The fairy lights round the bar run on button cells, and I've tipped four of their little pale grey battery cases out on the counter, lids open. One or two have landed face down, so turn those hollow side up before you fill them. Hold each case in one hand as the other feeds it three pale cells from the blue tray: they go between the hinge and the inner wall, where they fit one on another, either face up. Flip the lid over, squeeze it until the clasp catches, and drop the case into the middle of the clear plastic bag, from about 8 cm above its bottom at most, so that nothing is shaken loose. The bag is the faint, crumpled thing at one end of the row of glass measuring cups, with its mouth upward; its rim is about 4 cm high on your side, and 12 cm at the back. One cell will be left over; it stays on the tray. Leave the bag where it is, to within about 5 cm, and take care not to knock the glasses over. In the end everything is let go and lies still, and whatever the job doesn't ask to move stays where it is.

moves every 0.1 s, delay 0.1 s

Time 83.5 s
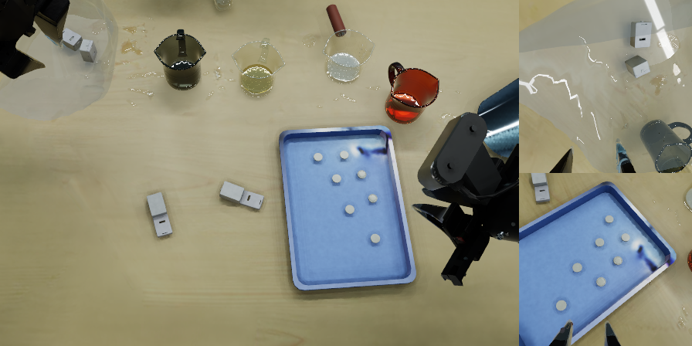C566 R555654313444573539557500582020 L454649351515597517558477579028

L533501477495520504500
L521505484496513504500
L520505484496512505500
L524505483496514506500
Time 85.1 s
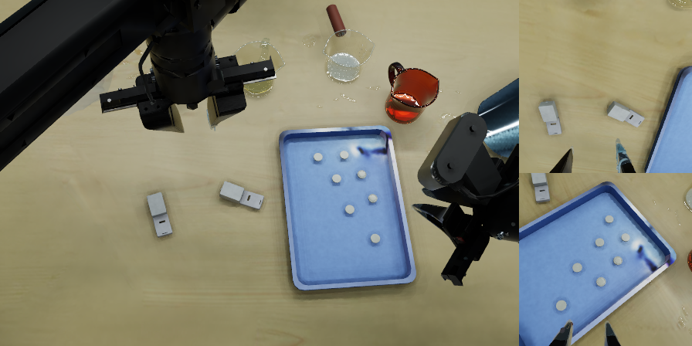C566 R555654313444573539557500582020 L494648330504600500598496520028

L516509487499512506500
L515514487499513506500
L515520489499515507500
L518527488500517507500
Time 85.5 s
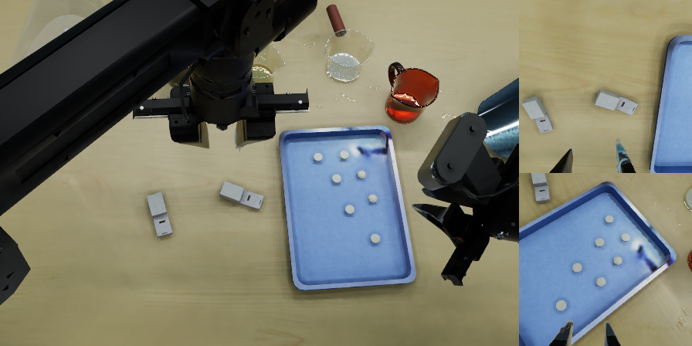C566 R555654313444573539557500582020 L501651326500600500600500504028

L515527490500515506500
L508523495501512506500
L503519498501508505500
L502516497500507504500
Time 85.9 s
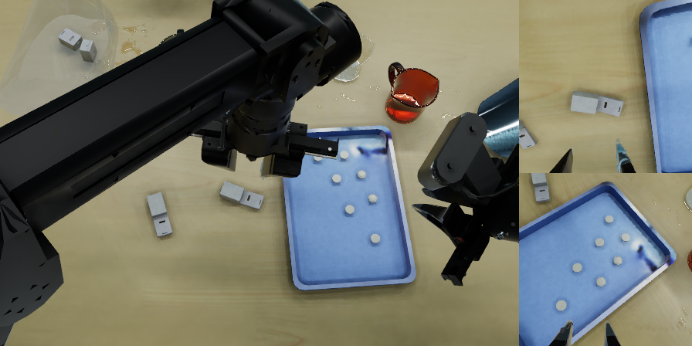C566 R555654313444573539557500582020 L508660322495600501599505485028

L502514497500506504500
L501514498500505504500
L500513498500504504500
L500512498500504504500
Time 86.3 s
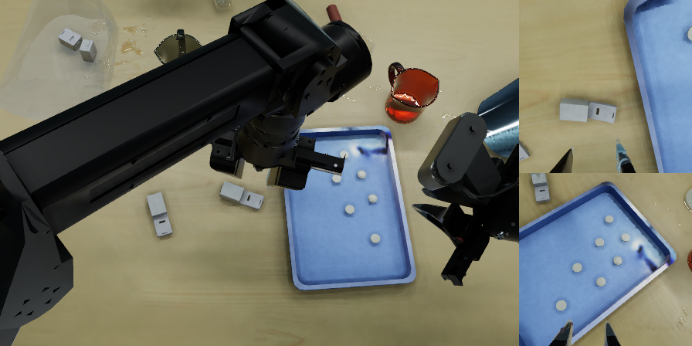C566 R555654313444573539557500582020 L510663321494600501597507478028

L500512498501504504500
L500512497500504504500
L499510498500503503500
L497508499498525504500
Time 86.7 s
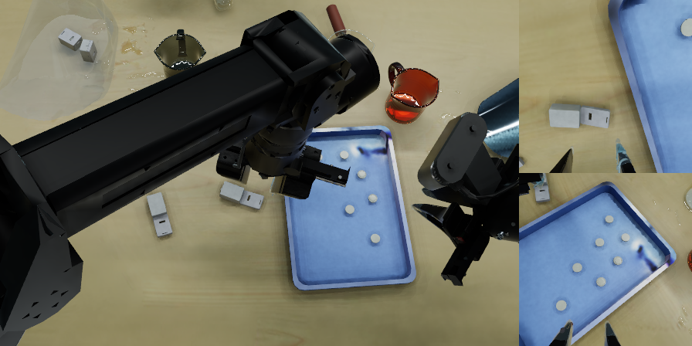C566 R555654313444573539557500582020 L511665321492600502596508474028

L496505500496547505500
L496504500495562505500
L497504499494565505500
L497504499494566505500
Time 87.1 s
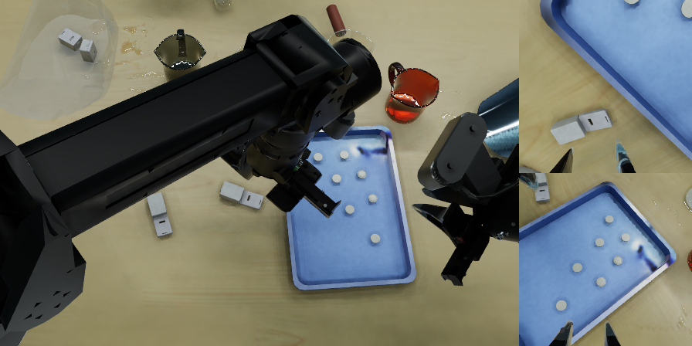C566 R555654313444573539557500582020 L511666321492600502568507427028

L496504499494567505500
L496504499494567505500
L497504499494567505500
L498503499496543504500
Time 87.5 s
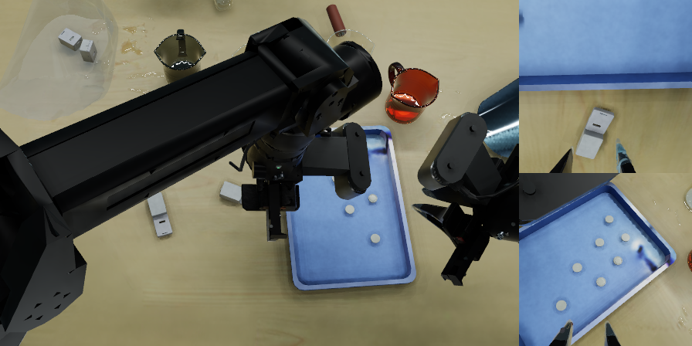C566 R555654313444573539557500582020 L511666322491600502484500401028

L497503499497520503500
L497503499499505502500
L497503499
L497503498
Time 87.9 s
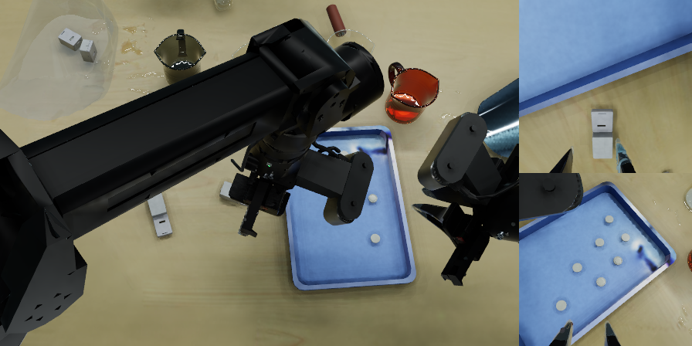C566 R555654313444573539557500582020 L511666322491600503467499406028

L497503498
L497503498
L498502499
hold
hold
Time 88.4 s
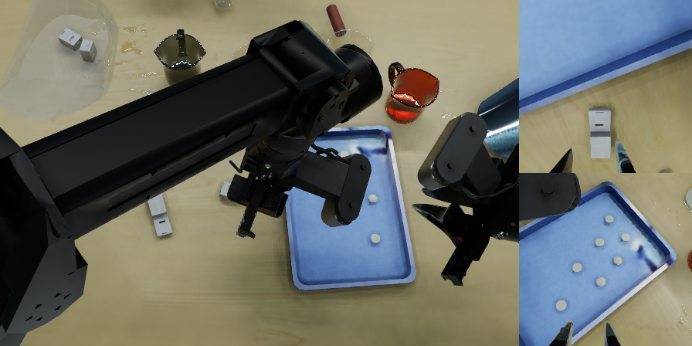C566 R555654313444573539557500582020 L511667322489599502467498406028

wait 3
R510494497 L499504500502500507500
R519489494 L498508500505500514500
R527487490 L496511499506499518500
R530488486 L495509498506498518500
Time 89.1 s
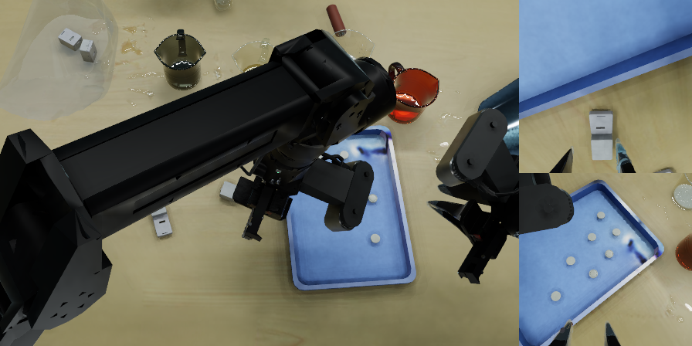C566 R562651313444572541559500581020 L511670321476597506466498406028

R525490486 L494505500506498514500
R520497487499496500500 L494506501505498511500
R518503488500497500500 L495508501504499510500
R511504491 L496513501503499507500
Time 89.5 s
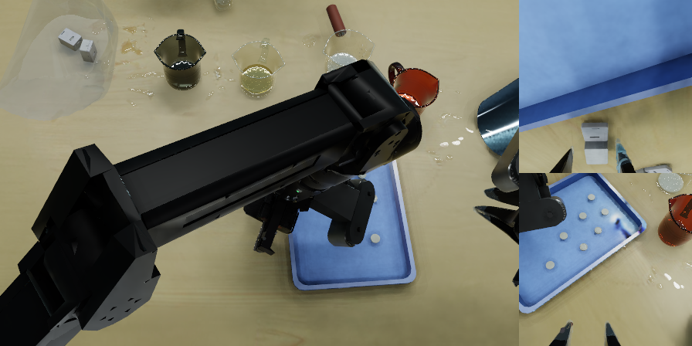C566 R572649310445573540559500581020 L510673322462592511468498405028

R502501495 L496516500502499505500
R497500497 L499510500
R497500497 L500504501
R497500497 L500504501500499500481
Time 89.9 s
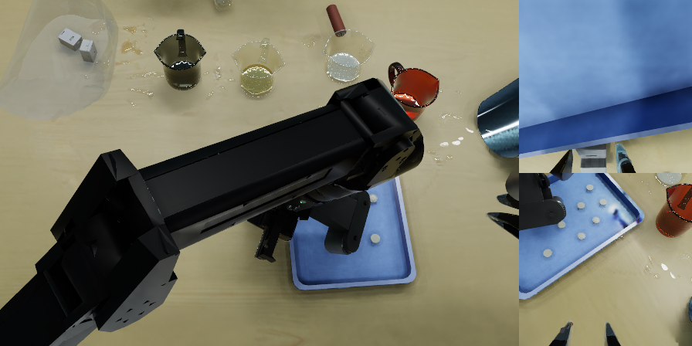C566 R573649309445573540558499582020 L509675321457590513468498405028

R498500497 L499504501500499500481
R498500498 L499504499499499500490
L499504498498499500493
L499504498498499500493
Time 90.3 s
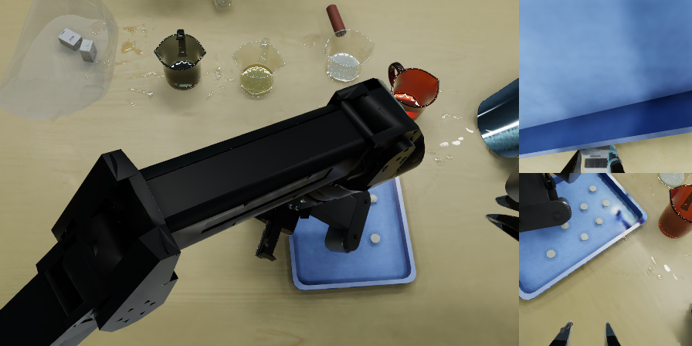C566 R573649309444573540557499582020 L510675322458589514467499405017

L499504498499499500493
L499496498498497497490
L499488498497496495490
L500488498495491490490
L502487498496489486490
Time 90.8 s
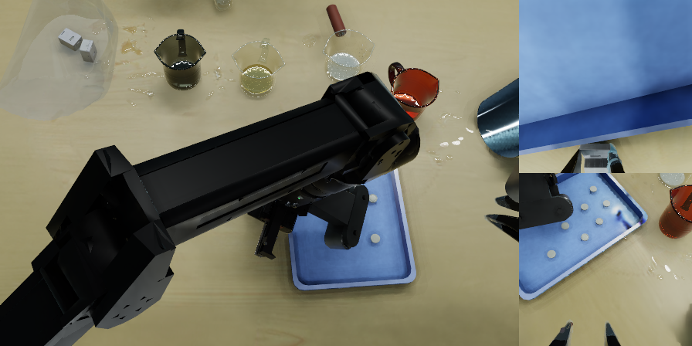C566 R573649309444573540557499582020 L509675321460591509472497404017

L503487500498487483490
L504487502499487482490
L505488503500487482490
L506488503501487481490
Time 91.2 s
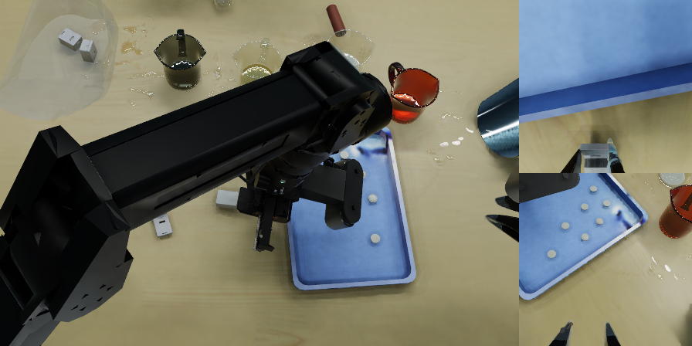C566 R573649308444573540557499582020 L508673320477597498488495401017

L506488502502487481490
L507487503502486481490
L507487504503486481490
L507488505504486481490
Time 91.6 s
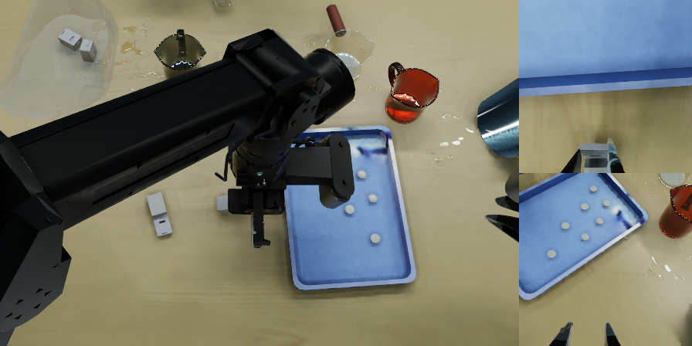C566 R573649308444573540557499582020 L508671320501600496507496400017

L508487505505486481490
L508487505506486481490
L508486506506486481490
L508486507507486481490
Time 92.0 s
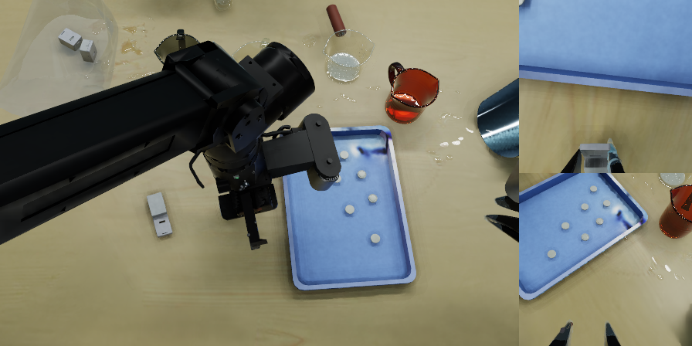C566 R573649308444573540557499582020 L508670319522598502524496403017

L509486508508486481490
L509485507509486481490
L509484508510486481490
L508484509510486481490
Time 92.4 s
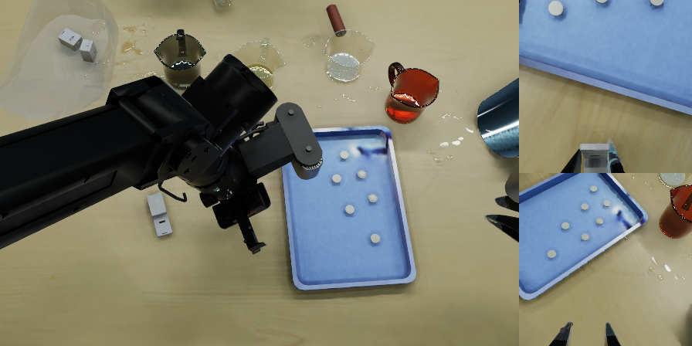C566 R573649308444573540557499582020 L509668319539591514540497408017

L508484511511486482490
L508484511512486482490
L508484512513485482490
L508484512514485483490
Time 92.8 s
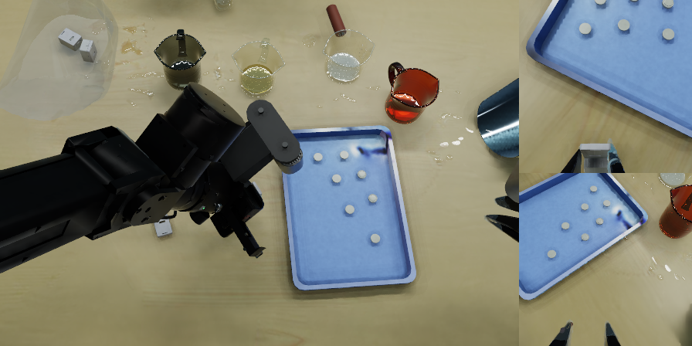C566 R573649308444573540557499582020 L509667320550582529553497415017

L507483514515484483490
L506482515516484483490
L506482515516484484490
L506482515516484484490
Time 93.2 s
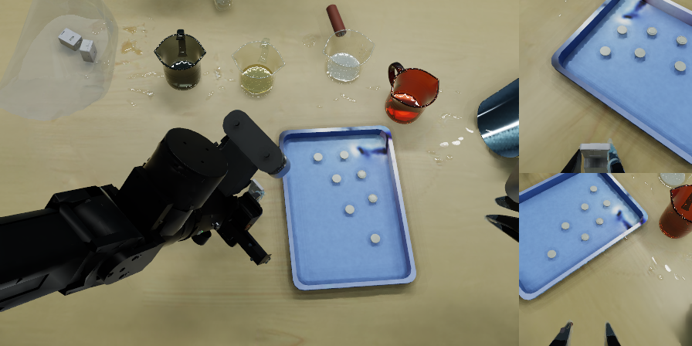C566 R573649308444573540557499582020 L510667322556568548566499425017

L505483515517484484490
L505484514518484485490
L504484514518484486490
L502484513518484486490
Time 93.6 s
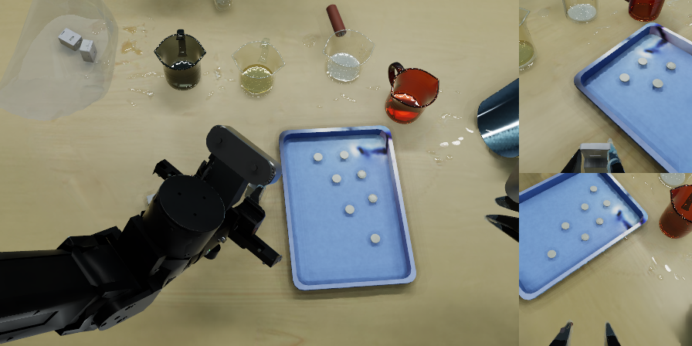C566 R573649308444573540557499582020 L511667324554550568578501437017

L501485512518484486490
L500485511519483486490
L500486509519483487490
L499487508519483488490
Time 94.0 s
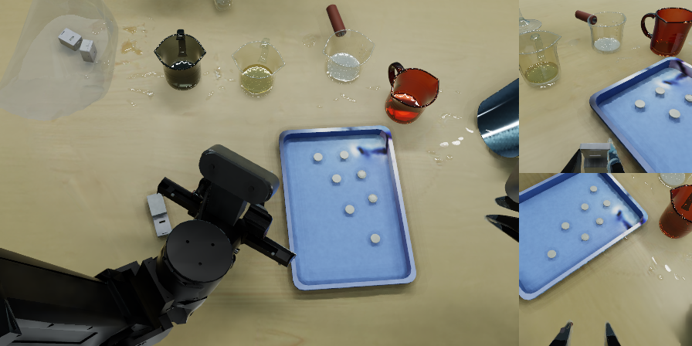C566 R573649308444573540557499582020 L511667327544526586589502454017

L498487507518485490490
L498488506516486492490
L497488505511491494490
L497488503506495496490
